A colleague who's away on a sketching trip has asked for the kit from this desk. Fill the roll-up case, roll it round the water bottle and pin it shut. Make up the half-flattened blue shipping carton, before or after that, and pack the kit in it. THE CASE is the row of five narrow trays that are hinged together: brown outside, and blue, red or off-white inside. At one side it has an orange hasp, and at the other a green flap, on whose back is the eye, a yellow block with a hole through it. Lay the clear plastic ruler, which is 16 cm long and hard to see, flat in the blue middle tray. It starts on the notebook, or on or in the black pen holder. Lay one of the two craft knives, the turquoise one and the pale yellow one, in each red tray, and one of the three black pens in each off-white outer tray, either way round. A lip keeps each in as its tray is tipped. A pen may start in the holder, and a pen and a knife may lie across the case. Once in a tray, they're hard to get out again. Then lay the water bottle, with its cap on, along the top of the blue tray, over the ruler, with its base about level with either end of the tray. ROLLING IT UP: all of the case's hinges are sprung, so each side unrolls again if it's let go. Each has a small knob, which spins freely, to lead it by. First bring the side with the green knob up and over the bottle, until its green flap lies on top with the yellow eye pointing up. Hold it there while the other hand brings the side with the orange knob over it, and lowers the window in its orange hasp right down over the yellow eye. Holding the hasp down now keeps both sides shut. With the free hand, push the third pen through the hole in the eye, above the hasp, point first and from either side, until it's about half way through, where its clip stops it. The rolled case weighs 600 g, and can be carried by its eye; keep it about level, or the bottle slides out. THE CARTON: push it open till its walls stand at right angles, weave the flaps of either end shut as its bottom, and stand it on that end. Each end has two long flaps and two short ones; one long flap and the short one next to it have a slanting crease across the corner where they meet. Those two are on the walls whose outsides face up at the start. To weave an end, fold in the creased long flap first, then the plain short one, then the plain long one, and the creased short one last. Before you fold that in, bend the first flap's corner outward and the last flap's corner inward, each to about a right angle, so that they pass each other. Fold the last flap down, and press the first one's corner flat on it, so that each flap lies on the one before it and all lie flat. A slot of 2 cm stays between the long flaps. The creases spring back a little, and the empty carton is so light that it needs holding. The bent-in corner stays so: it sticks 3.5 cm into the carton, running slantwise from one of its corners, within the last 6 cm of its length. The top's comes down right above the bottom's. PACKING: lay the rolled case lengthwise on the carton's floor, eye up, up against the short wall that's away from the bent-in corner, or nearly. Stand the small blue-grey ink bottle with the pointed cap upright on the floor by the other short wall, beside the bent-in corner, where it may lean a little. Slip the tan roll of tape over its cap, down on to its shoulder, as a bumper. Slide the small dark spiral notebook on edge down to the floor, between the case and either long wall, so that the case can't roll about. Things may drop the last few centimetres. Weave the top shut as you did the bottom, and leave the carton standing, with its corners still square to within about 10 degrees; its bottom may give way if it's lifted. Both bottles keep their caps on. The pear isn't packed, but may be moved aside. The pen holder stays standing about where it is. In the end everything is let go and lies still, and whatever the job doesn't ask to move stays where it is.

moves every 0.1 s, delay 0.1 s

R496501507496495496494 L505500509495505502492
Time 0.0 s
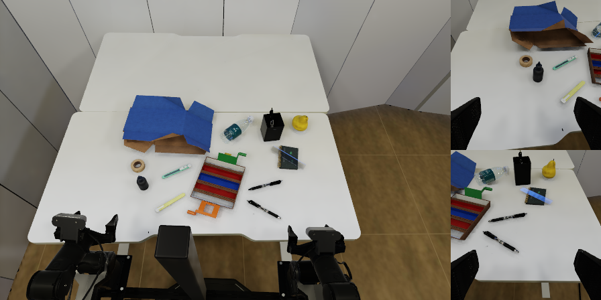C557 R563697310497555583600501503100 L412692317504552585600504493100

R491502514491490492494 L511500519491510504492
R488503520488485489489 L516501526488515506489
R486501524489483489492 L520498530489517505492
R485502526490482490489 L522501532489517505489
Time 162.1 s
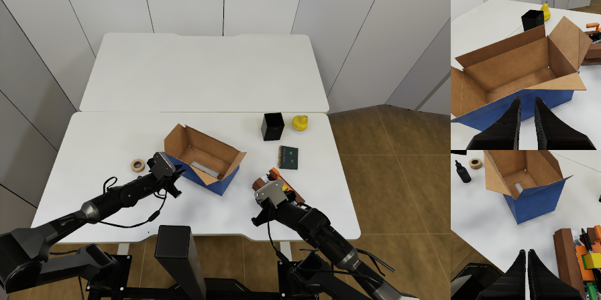C557 R527692330458571557580500560000 L468696358557552563563521425014

L502502505500518518507
L502502504499517518505
L502503504499516518506
L501503504499516518500
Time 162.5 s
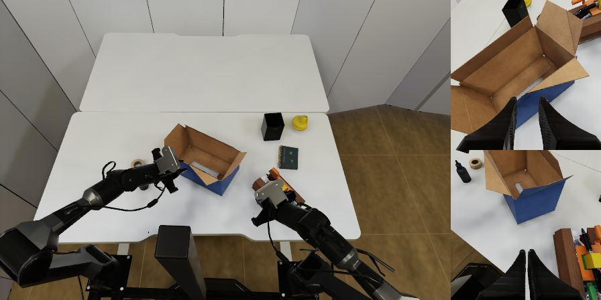C557 R527692330458571557580500560000 L469696360557562553541534416022

L500503503499516518506
L500502503499516518505
L500502503499515518500
L500502503499515518500
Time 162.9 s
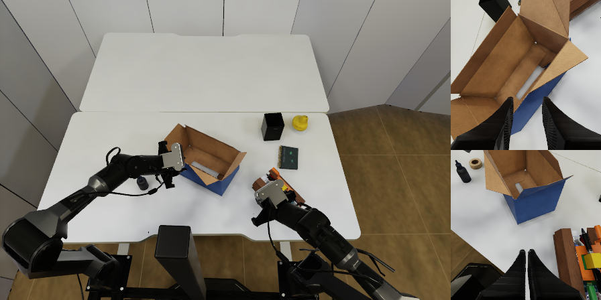C557 R527692330458571557580500560000 L469696362552573544517541411029

L500503503499515519500
L500503502499515519500
L501502501498515519500
L502502501498514519500
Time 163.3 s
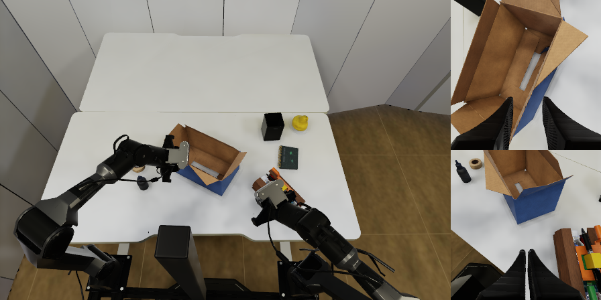C557 R527692330458571557580500560000 L468696364542583537493543410029

L501502501499514519500
L501502501499514520500
L500502501499513521500
L500502501498513521500
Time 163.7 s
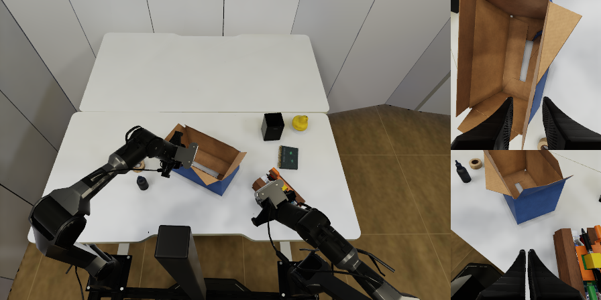C557 R527692330458571557580500560000 L468696366528591532470540413029

L500502499498508514500
L500502498498504507500
L501501497
L502501497
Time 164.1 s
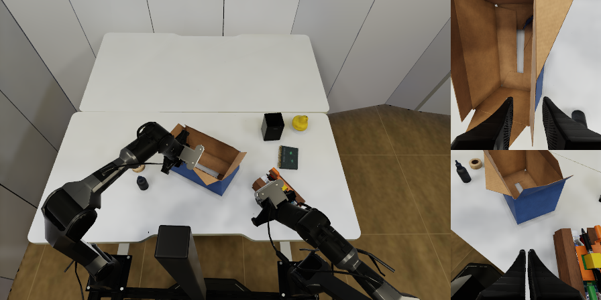C557 R527692330458571557580500560000 L468697367517594530457534417029

L503501496
L503501496
L503501496
L502501496
L502501497
L502501497
L502501498
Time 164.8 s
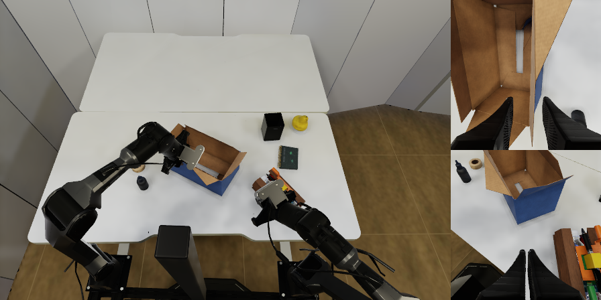C557 R527692330458571557580500560000 L468697367517594530456534417029

L502501498
L502501498
L502500498
L502500498
L501500498
L501501498
L501501498
L501501498
L501500498
L501501498
L501501498
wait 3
L496510499501501498500
L491519500501502495500
L494525504502502495500
L500524508502501496500
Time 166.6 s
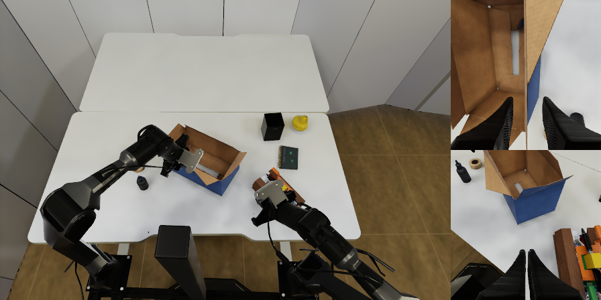C557 R527692330458571557580500560000 L467701366518594528455534417029

L504519509502500497500
L505517508
L503513506
L502509505
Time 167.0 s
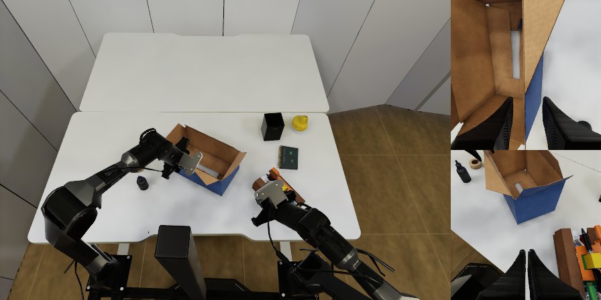C557 R527692330458571557580500560000 L467707368520593530455536418029

L501505503
L500503502
L500503501500500499470
L500503501500500499470
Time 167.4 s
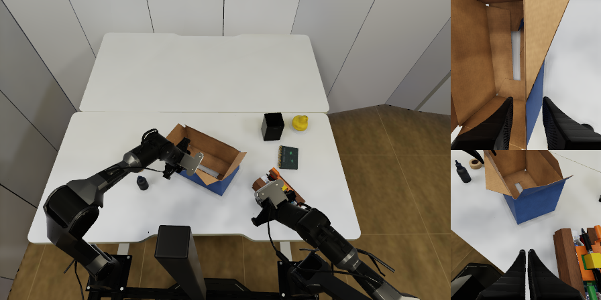C557 R527692330458571557580500560000 L468708369521593530455536418022

L500502501500500499485
L499502501
L499502501
L500502501
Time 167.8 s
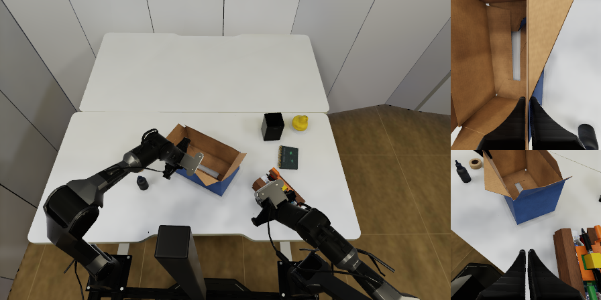C557 R527692330458571557580500560000 L468708369521593530455536418003

L500502501
L500502501
L498492491
L497482481500500500498
L495484468500501501498
L496488460500501501498
L496494466
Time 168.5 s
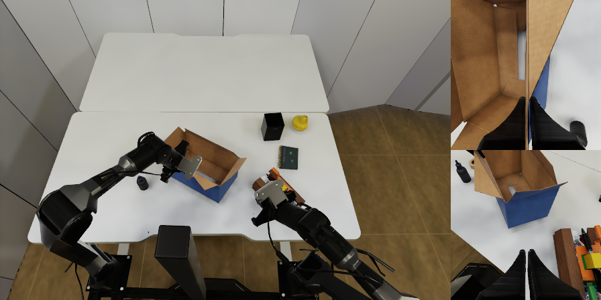C557 R527692330458571557580500560000 L467705362521594529454535419003

L495497466500501501498
L494499463501501501498
L495499468
L495509470501501501498
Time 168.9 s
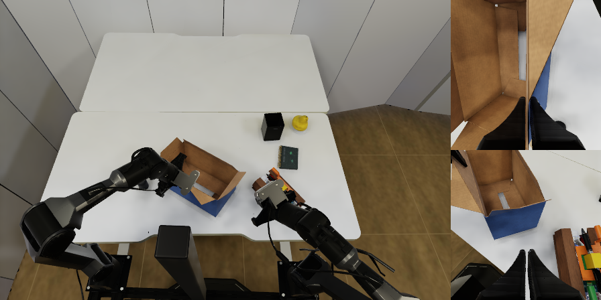C557 R527692330458571557580500560000 L466705350520594528451534420003

L495518472
L497515481
L500507491
R488505507500502498500 L501502497
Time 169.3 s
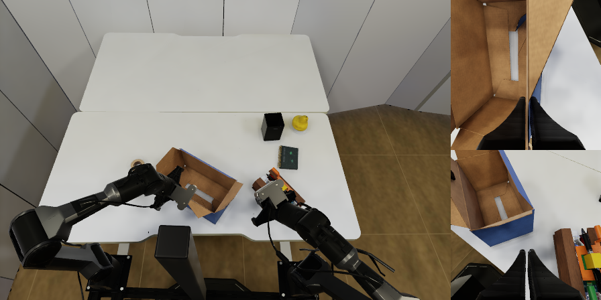C557 R527692330458571557580500560000 L464709342519594528451534420003

R476510515500504497500 L500502498
R473511518500505497500 L500503498
R470511522501506496500 L500502498
R467511523501507496500 L500502498
